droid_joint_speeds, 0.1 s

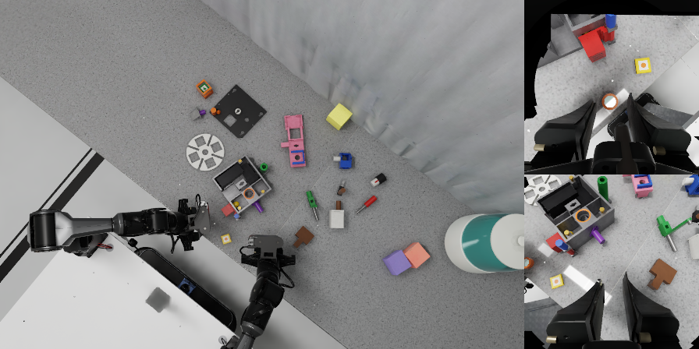R joints 13 79 -57 19 43 -29, 322 -167 85, 47 33 -82, 59 -81 1, 24. L joints -46 89 -62 -1 44 -4, 243 26 39, 29 -28 -91, -70 -71 0, 44. Camera 274 -165 1503, 13 9 -99, 61 -79 1

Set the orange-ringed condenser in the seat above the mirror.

[-0.01, 0.00, 0.00, 0.00, 0.00, -0.01, 0.76, 0.02, 0.08, 0.09, -0.02, -0.17, 0.03, 0.56]
